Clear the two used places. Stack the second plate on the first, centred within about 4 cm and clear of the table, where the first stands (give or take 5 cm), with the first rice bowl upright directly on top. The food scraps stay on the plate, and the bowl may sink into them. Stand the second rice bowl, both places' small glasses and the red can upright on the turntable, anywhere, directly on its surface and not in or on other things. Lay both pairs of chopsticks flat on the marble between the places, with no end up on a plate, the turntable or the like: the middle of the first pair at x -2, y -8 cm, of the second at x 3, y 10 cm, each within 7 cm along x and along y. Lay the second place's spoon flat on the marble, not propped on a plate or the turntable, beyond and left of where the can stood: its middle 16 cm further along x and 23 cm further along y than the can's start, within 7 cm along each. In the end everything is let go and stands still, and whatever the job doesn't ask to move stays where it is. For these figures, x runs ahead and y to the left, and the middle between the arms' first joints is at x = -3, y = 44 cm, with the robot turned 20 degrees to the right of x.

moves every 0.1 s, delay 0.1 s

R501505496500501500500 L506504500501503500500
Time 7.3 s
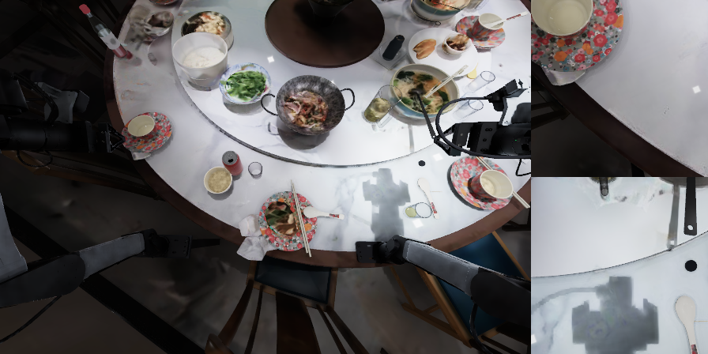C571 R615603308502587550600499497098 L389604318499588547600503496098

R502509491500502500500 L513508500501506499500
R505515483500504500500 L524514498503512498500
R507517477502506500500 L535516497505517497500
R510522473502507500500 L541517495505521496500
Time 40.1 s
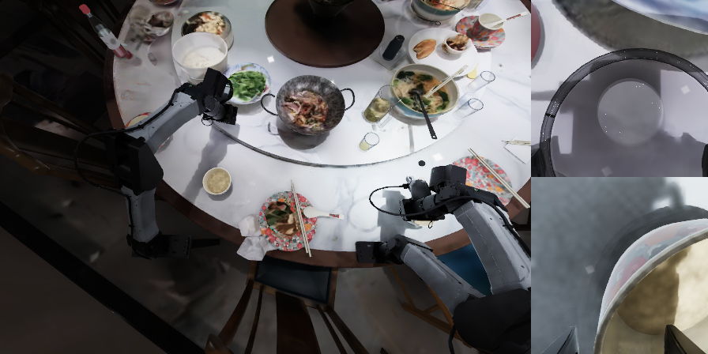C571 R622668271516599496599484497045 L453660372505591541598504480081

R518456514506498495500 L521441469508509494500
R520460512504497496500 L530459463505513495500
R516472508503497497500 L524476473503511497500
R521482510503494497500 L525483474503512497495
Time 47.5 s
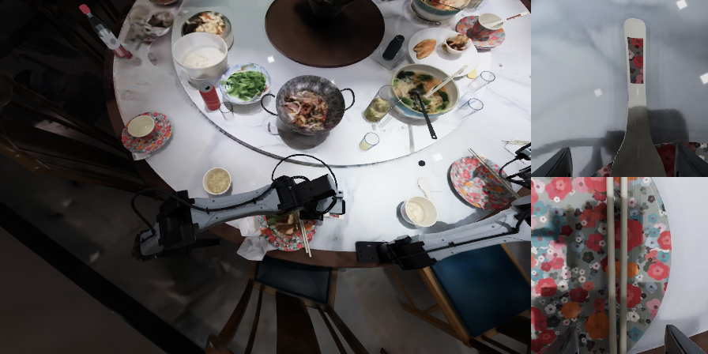C571 R714660301512596525586477546045 L544661278555583496491501400053

R501498501 L507490493499502497500
R501498500 L507489493499502497500
R501498500 L507490492499502497500
R502499500 L507489493500502497500
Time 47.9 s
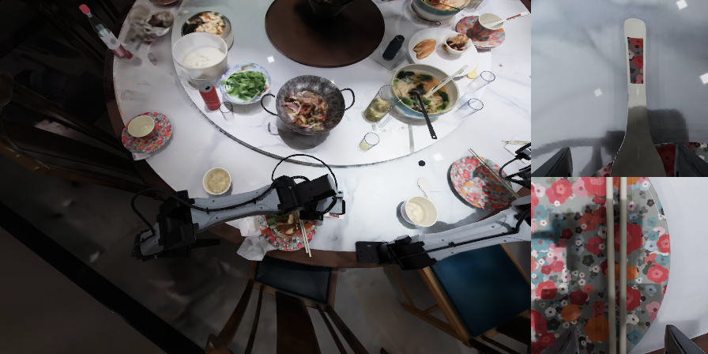C571 R714660302512596526586477546045 L544661278555583496491501400053

R502505501 L513496489499502497500
R503512503 L519503486499502497500
R502524505499501501500 L527513482499502497500
R499535505498502503500 L531520480
R497532504498502504500 L524512484
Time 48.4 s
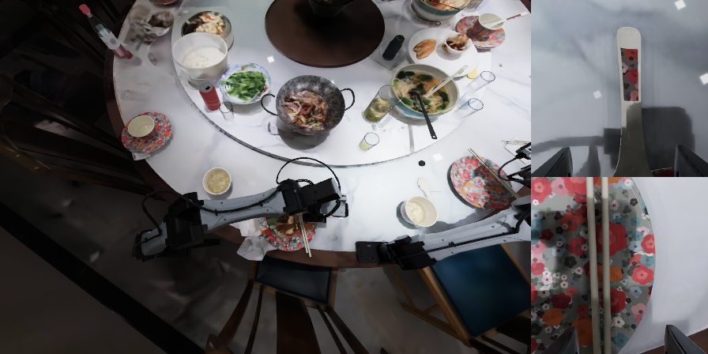C571 R717661303516595528585472545045 L548666275555583495489501401053

R495535503497502505500 L522512489
R497534506498501503500 L524511493500499496500
R497533506498501503500 L524512495501499496500
R494533506497500504500 L518515493
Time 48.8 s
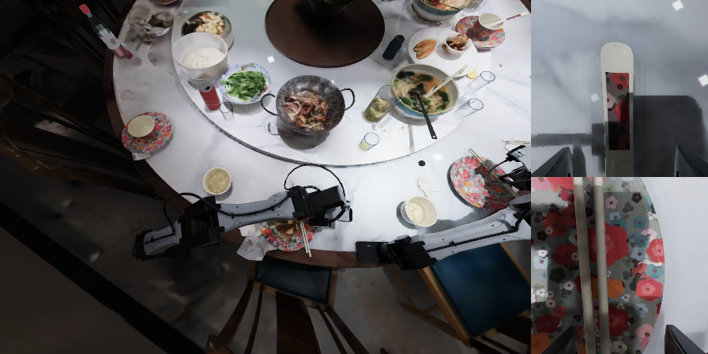C571 R718669304516595528586473544045 L554674273555583494489500401053

R493529506497500504500 L515511493
R493525506498500503500 L511514493
R492520504498500503495 L507514494499499500495
R491515503497500503495 L503514493499499502495
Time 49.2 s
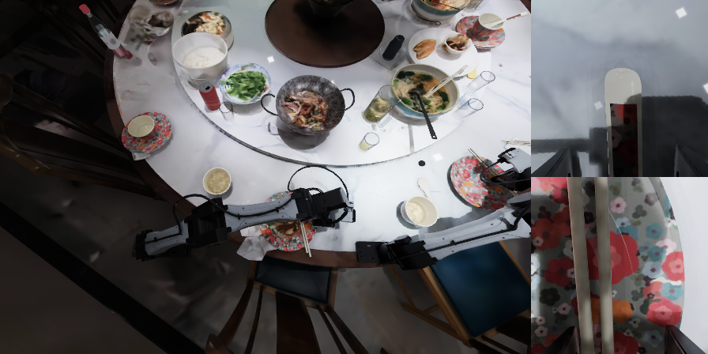C571 R719675305515595527586474544044 L558676273559581495489502401052

R492512503497500503490 L501514493499499503490
R492512503498500503490 L500513493499499503490
R493512503498500503490 L499513492499500503490
R493511503498500503490 L498514492499500503490
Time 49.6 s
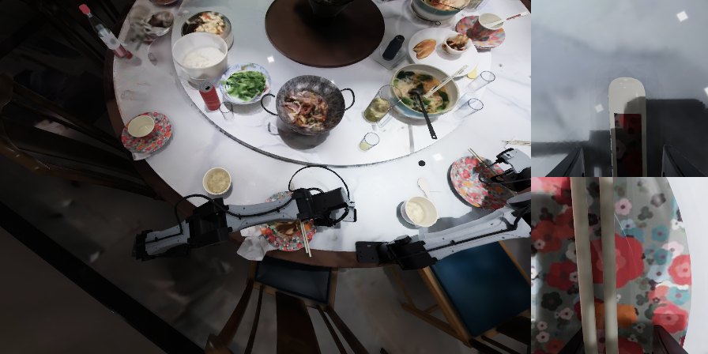C571 R719676305515595527586474544031 L559676273559580496489502401039

R493511503498500502490 L498514492499500503490
R493510503498500502490 L498514492499500503490
R492511502498500503490 L498514492499500503490
R492511502497500503491 L498514492498500504490
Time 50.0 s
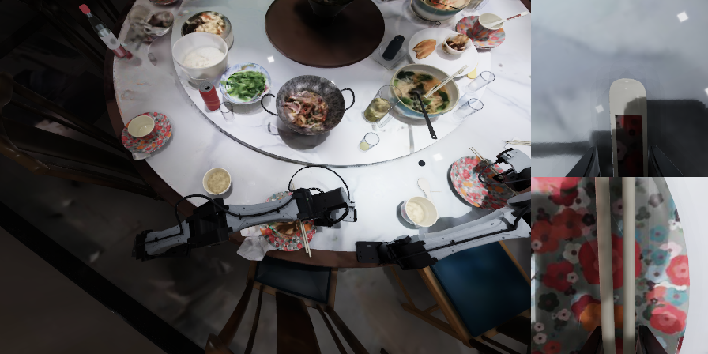C571 R719676305515595527586473544017 L559675273560580496489503401024

R492511502497500503492 L497514492498500504490
R492511502497500503495 L497514491498500503491
R492511502497500503495 L497514491498500503493
R492511502497500503505 L497514491498500504495
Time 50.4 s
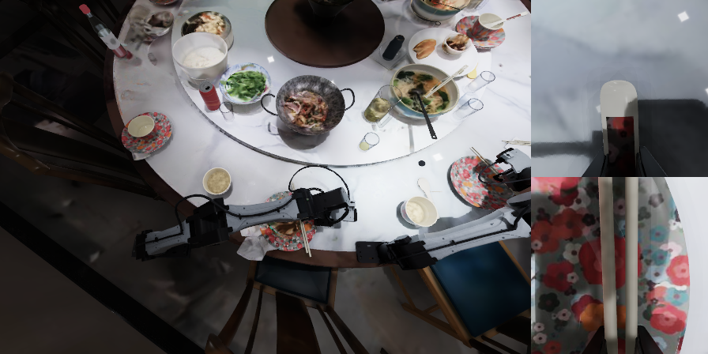C571 R719676305515595527586473544015 L559675274560580496490503401014

R493510502498500503500 L497514491498500504495
R492503501 L493504491498500503505
R490497500 L490494491498500503500
R486483498 L481474491498500504500
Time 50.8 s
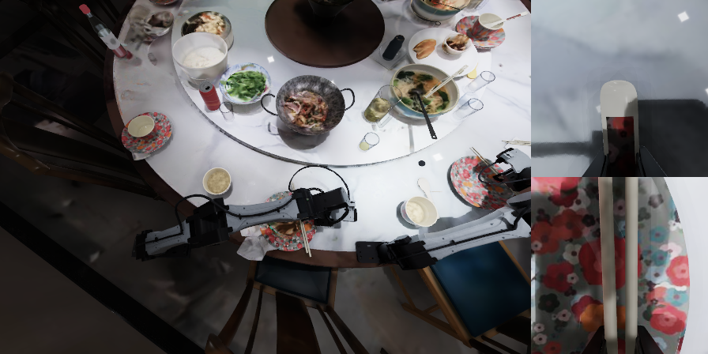C571 R719676305515595527586474544015 L559675274560580496490503401014

R482470496 L475453490498500503500
R482454494499501499500 L468436496499499500500
R485439493501502496500 L468422503500497494500
R493443496502501494500 L480430503501498492500
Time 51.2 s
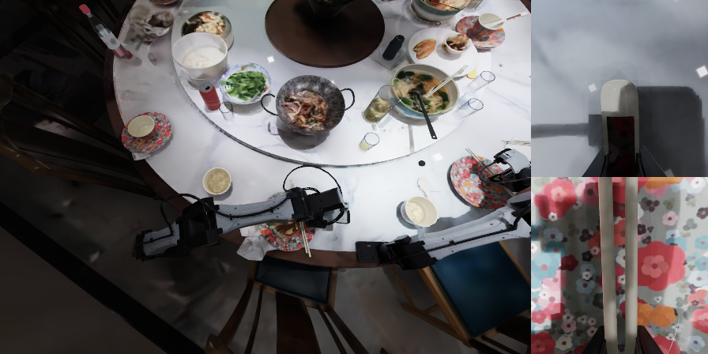C571 R712673303508597524588482545015 L549671271551586494489500401014

R491452496502504493500 L480443511501496492500
R485463494501506495500 L473463517500494494500
R477466491500509497500 L464474520500493496500
R485467494501507495500 L474471516500494495500
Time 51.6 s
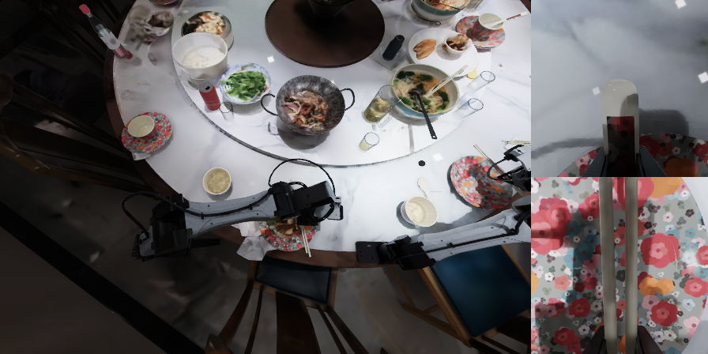C571 R707663301509597524589482542015 L540661275554584497493501400014

R484470493501509495500 L476465516501494493500
R480476491501511495500 L474465516501494492500
R475478490501513497500 L466467520501493493500
R482478493501511496500 L476469517501494493500
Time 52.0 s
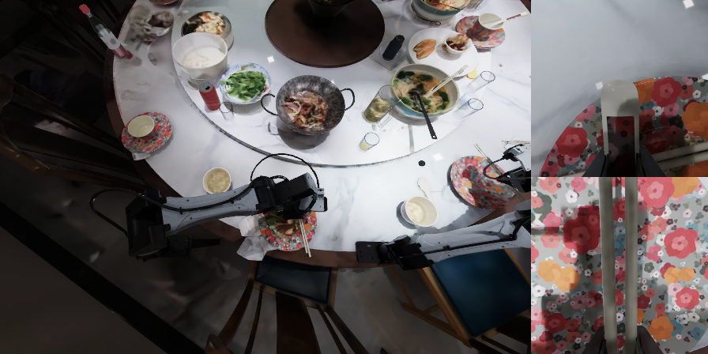C571 R699659298511597522592482534015 L529659280555584500499501400014

R483478493501511496500 L476470516501495493500
R480481492501512496500 L473473515501495494500
R475481491501513496500 L465474518501494494500
R482480493501511496500 L476473515501495493500
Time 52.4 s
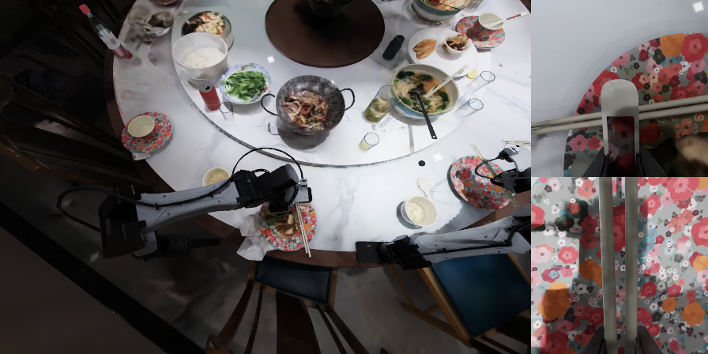C571 R693658297512597521595483526015 L520657285555583504505501400014

R482481493501512496500 L476473514502496493500
R480484492501513496500 L473475514502496493500
R474485491500514497500 L466477517501496494500
R482484493501511496500 L476476514501497493500
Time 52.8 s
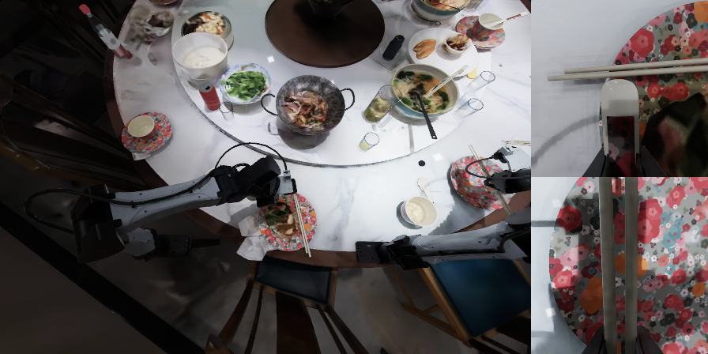C571 R684656294514597519598484514015 L507655292556582509514502401014

R483485493501512496500 L477477513502498493500
R480488492501513496500 L473480512502498493500
R475488493501514496500 L466480516502496494500
R483487494501511496500 L476479513502498494500
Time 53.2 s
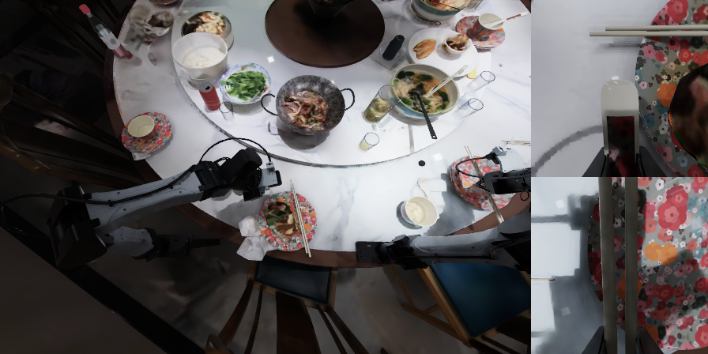C571 R676655292515598517599484504015 L496654298557582513520501402014

R484488494501512496500 L478480512502498493500
R480491493501513496500 L474483512502498494500
R474492493501514497500 L466484516502497494500
R483489494501512496500 L477482512503498494500
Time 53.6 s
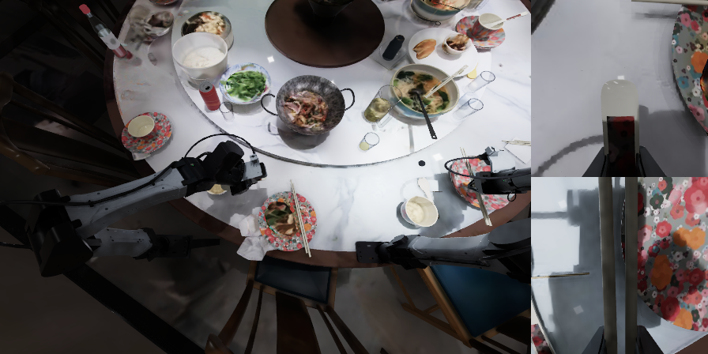C571 R668655291516598515599485494015 L486654304557581517526501403014

R484490494501513496500 L477483512503499494500
R480494493500514497500 L474485512502498494500
R474495492500515497500 L467486517502497494500
R481494493501512496500 L477485511503499494500
